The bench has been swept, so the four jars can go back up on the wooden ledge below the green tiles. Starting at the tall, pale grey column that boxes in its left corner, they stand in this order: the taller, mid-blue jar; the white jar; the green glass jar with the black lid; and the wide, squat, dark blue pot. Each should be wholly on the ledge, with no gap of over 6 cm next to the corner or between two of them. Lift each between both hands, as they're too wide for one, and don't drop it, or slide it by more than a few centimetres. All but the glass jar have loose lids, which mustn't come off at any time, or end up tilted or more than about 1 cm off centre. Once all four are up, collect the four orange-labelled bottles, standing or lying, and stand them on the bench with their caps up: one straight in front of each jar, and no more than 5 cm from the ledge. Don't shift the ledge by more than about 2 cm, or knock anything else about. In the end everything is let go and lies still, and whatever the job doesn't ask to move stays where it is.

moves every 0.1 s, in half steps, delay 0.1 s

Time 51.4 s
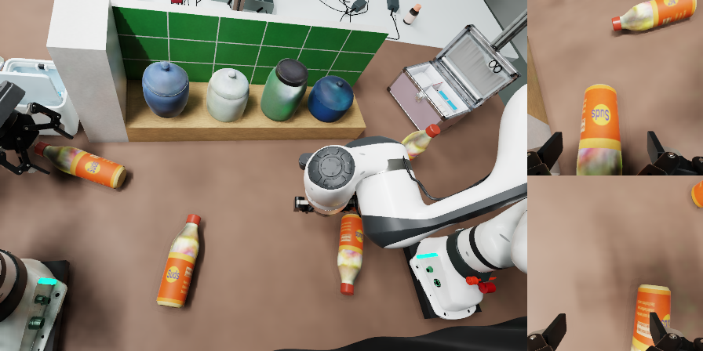C560 R593679312539590521592463488090e656536301 L425681339569573500472526407090e358561246

R582508404509514505500 L488522529518494496500
R569506417505508504500 L495512516510498497500
R560504432503504502500 L500508510507498498500
R536504457 L505502504
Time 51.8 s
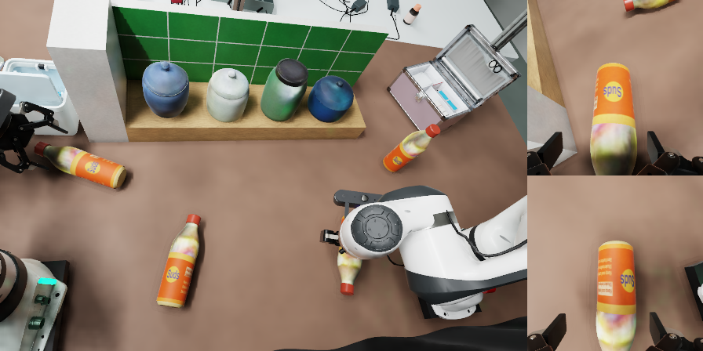C560 R606680296539589522592465481090e665533290 L423683343569572507475533409090e356565246

R524504473500502503500 L505502504
R507502490 L506500499
R502502497 L506500499
L506500499
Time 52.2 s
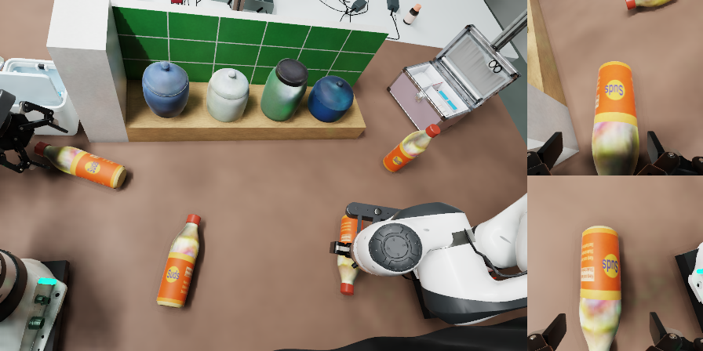C560 R609680293538590522592466481090e668533286 L423683343569572507475533409090e355565246

L506500499
L506500499
hold
hold
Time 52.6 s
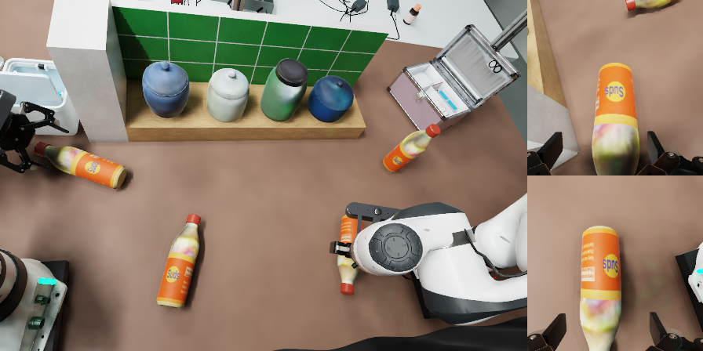C560 R608680293538590522592466481090e668533287 L424683343570571507475533409090e355566246

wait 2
R502510501 L502508501
R504522501 L503516502
R509548505 L506536505
R511564506 L511552506
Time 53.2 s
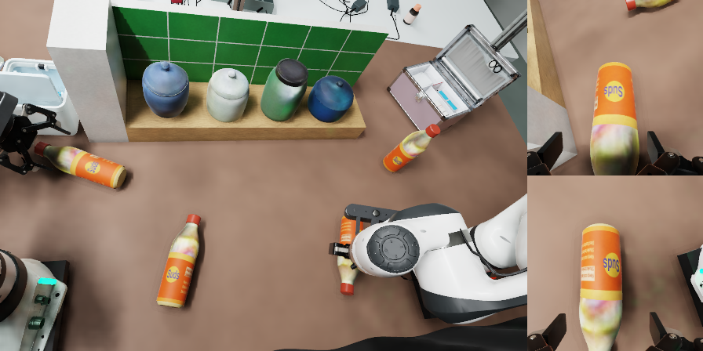C560 R609684294538590522592466481090e663534291 L425686343570571507475533409090e353567250

R512574507 L516560505
R511570509 L520558507
R508550509502500501460 L514540505500500503460
R507532508502500501460 L508526503502500501460
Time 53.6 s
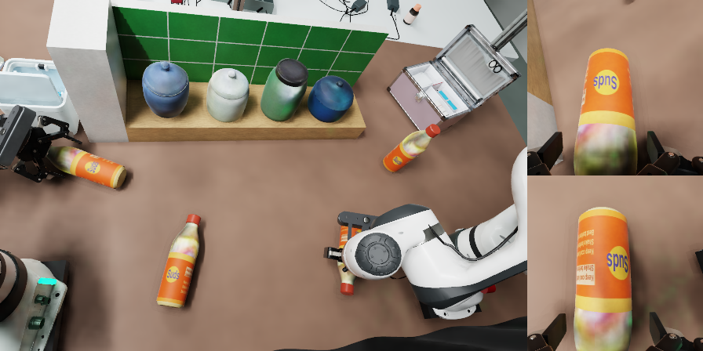C560 R612698295538590521592465481087e652537301 L429697344570571507475533409088e349570259

R502510504502500501460 L500508500502500501460e493512500
R502502501501500498460 L497502500500500500460e493510492
R503498500501500498460 L499500502500498500460
R502498501501500498460 L499500502500500500460
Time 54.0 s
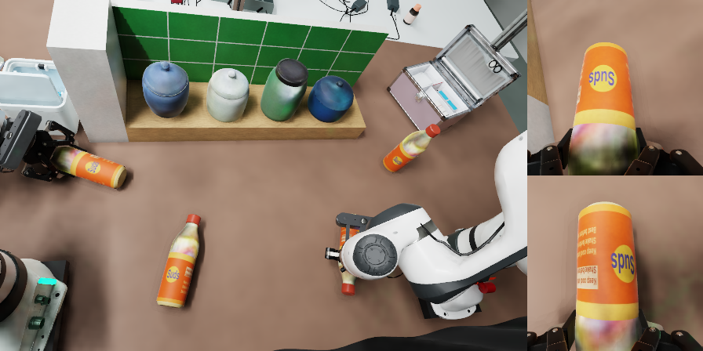C560 R612700295538590522592465481065e649538303 L429698344570571507475534409066e348572261

R500492500500500500460 L499494502500500500460
R502486501 L499488502
R502472501 L499472502
R504462501 L498460499
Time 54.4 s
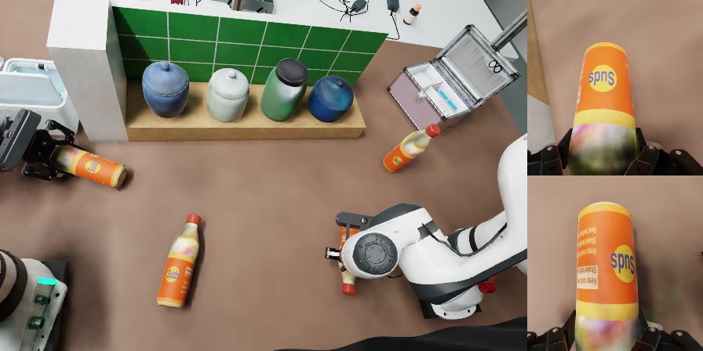C560 R612696295538590521592466481065e653537300 L429695344570571507475534409066e349571258

R502458501 L498456496
R502460501 L498460496
R503474500 L500472500
R504484501 L503484500
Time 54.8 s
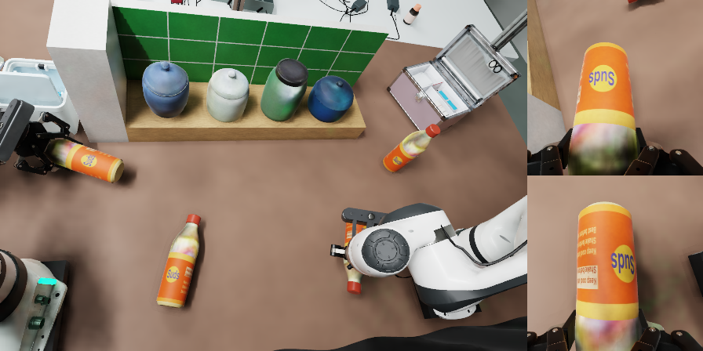C560 R612690295538590522592466481065e659534294 L429689344570571507475534409066e351569254

R504494501 L501494498
L501496498e499504492
hold
hold
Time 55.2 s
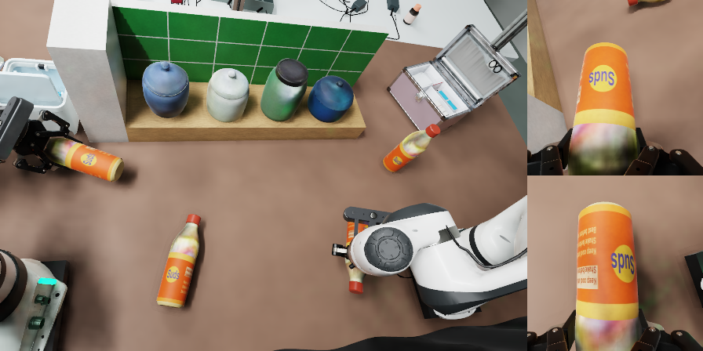C560 R612690295538590522592466481065e661534292 L429689344570572507474533409066e351568253

L502496501
hold
hold
hold
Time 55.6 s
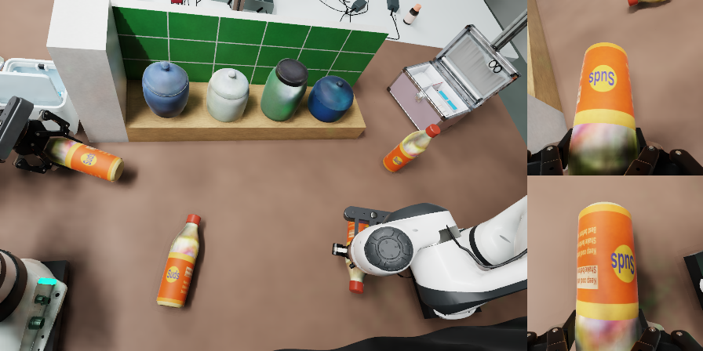C560 R612689295538590522592465481065e661534292 L429688344570571507475533409066e351569252

hold
hold
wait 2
R498498509500498497490 L500496497
R498494516499494494490 L500492493499502502490
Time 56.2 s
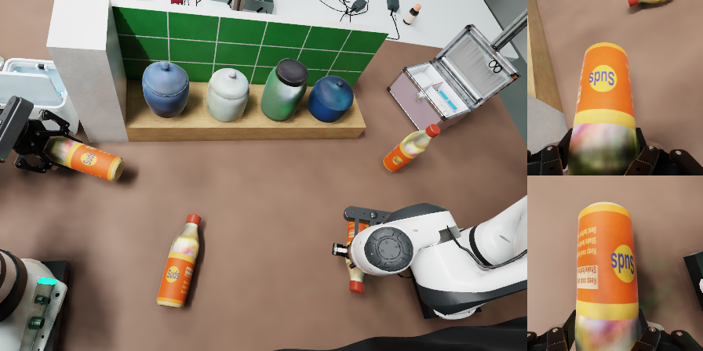C560 R613689295539590522592465481065e661534293 L429688344570571507475534409066e351568252

R494490531494486485490 L503486487495506504490
R492488537489478479490 L503482482492510504490
R489484547483470469490 L506476479490514507490
R488482551481464465490 L507472480490514510490
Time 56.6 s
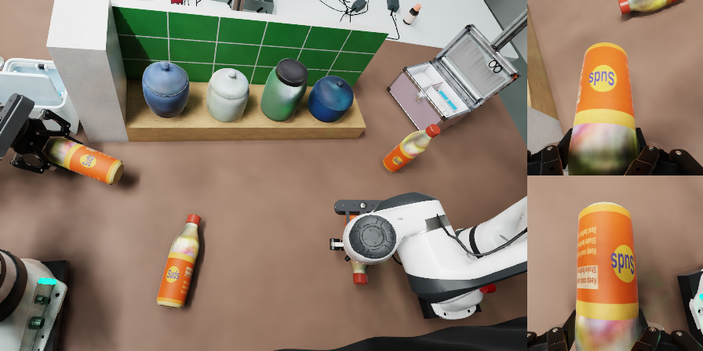C560 R612686303548585522587451500065e656536298 L430684341568573499468529410066e353566251

R490480553482462461490 L509472482489514514490
R489482554482462464490 L511472483491514515490
R490482555482462464490 L515472487492514517490e518478506
R491480558481460463490 L516472489494512518490e516480505
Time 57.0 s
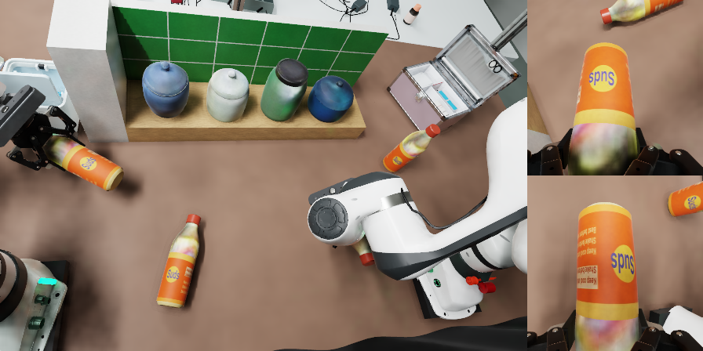C560 R611682315564571528563430535065e645541310 L433678337558580486455518413066e358560253

R491480561481460463490 L519472492497512520490
R488482564481462463490 L523472493499512522490
R489478570481462463490 L527474498501510526490
R490478573481460463490 L532474502501510528490
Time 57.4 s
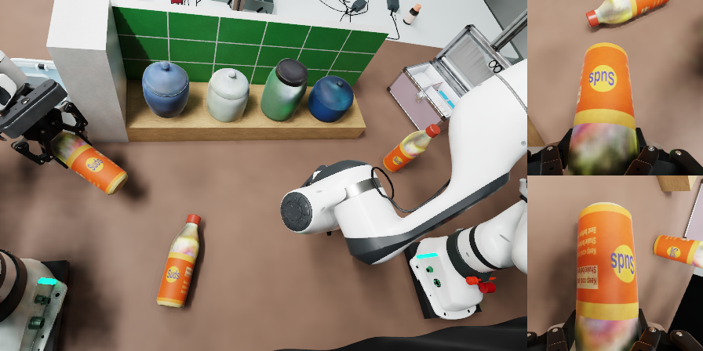C560 R610678326572559536533425557065e639546317 L438672335545587482446510416066e362555255

R489476583481460465490 L544472511507510533490
R492474590481460465490 L549472518512510537490
R490474601481462465490 L562478530520508543490
R491476607481462465490 L568482537527506546490
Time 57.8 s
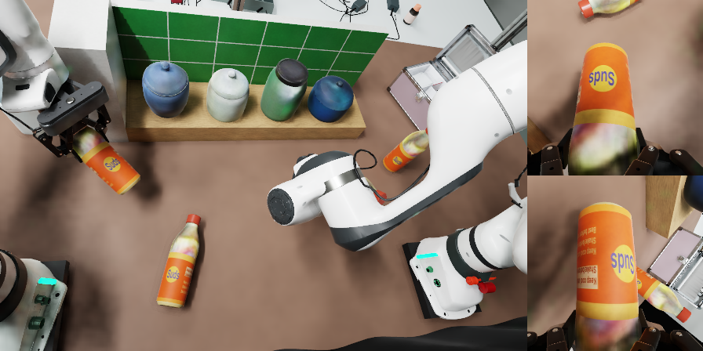C560 R608671344573546550494431573065e635550321 L448667338520597487439502421066e374546262

R492482602482464468490 L574492544533504548490
R495486592483466469490 L572498548537504546490
R495492582483464469490 L563506553539504545490
R496498578483462467490 L561508552540504543490
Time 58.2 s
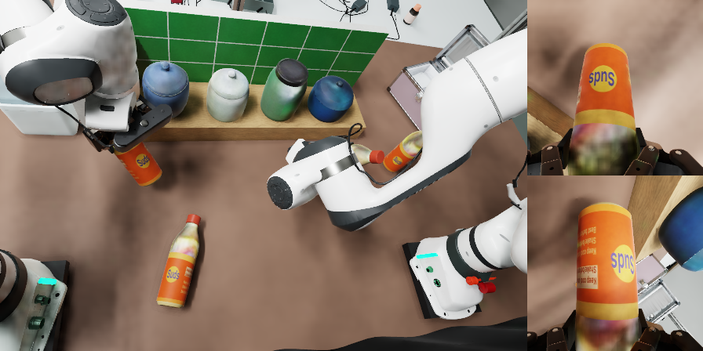C560 R607667365567536564456450575065e636551324 L464667348482597516436501423066e403535273

R498504569481460465490 L553512549538504542490
R497506563481458465490 L552514547537504541490
R496510555480458467490 L544516544532504537490
R497512553480458467490 L541516542529504535490
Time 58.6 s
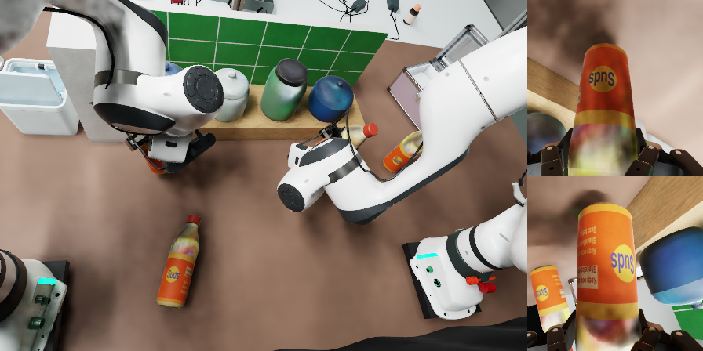C560 R606668376557531576428473564065e637551326 L473670356460584537433501425066e427534278

R496514548482462468490 L532514537525504529490
R497516543485464471490 L529512535523504525490
R496516535487474480490 L522512524514502518490
R497514530490482487490 L517510521510502513490
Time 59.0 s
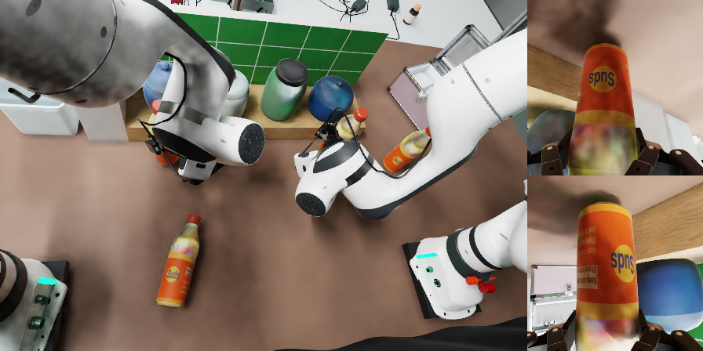C560 R606671385543531585411498546065e639550327 L478673362446568550432500427066e447538281

R497514523495492494490 L508508516504500505490
R497518513 L502510514
R496520505 L501512508
R496516505 L501512508
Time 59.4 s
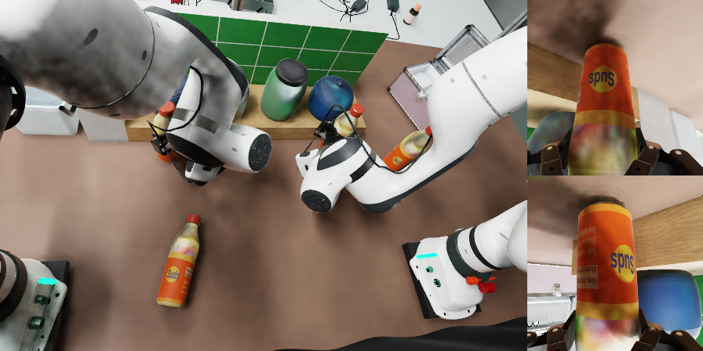C560 R606673388542531585410500544065e640551328 L479675364445566551432500426066e452541282

R498508503500498500525 L502508504502502501525
R499508502500498500525 L502506504502502501525
R497506500500498500525 L502502504502502501525
R500508500500500500518 L502502501500502500517
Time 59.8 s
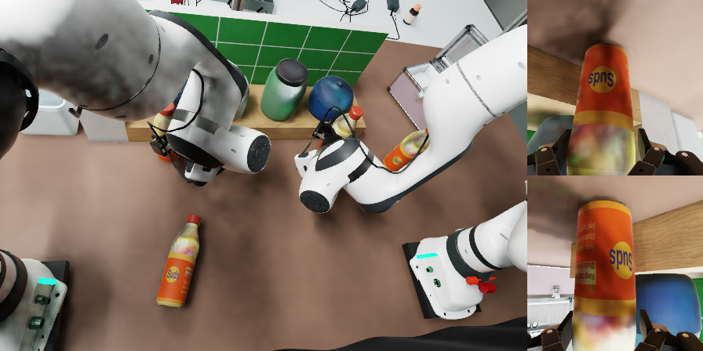C560 R605674388542531586410500544082e639552329 L479676364445566551432500427083e453541283

R500508500500500500508 L502502501499502502508
R500508500
R498508499
R498508499
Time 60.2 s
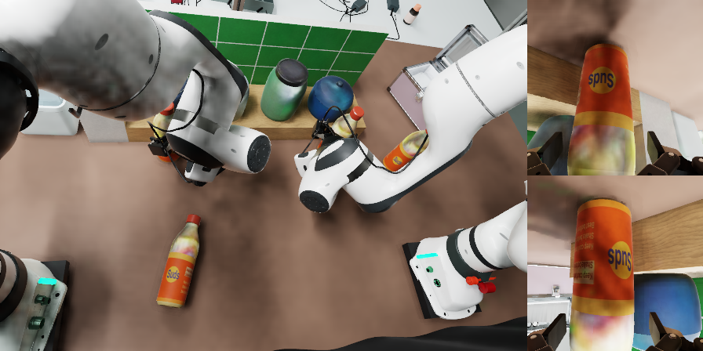C560 R605674388542531586410500544090e639552329 L479676364445566551432500427090e453541283

R500506500
hold
hold
hold
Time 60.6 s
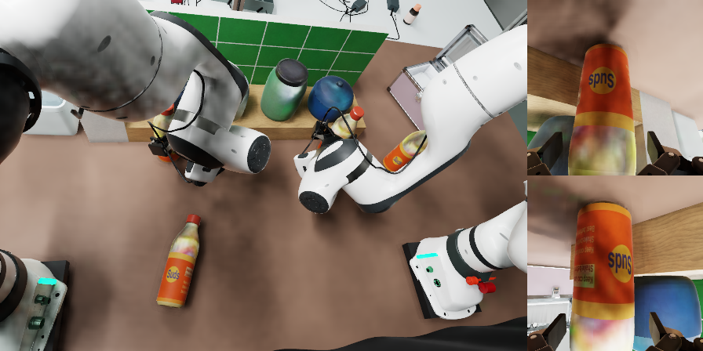C560 R605675388542531586410500544090e638552329 L479676364445566551431500427090e454541282

hold
R497492488 L502502497
R495482474 L505502494
R497450442502506504500 L515502481496504499500
R501426420502510507500 L523502470491508498500
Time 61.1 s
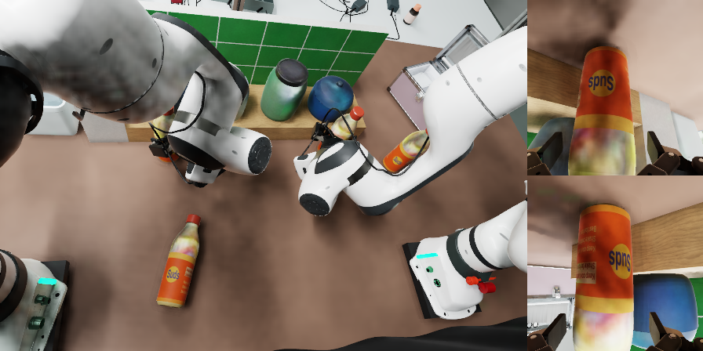C560 R605671383542531585411499545090e641549325 L480677363446567551430499428090e453541282

R523404414505524516500 L537502442478518496500
R548402421506536522500 L541502423469526494500
R572418449504548528475 L538502411465530490500
R578436467503550532475 L531504410466530492500
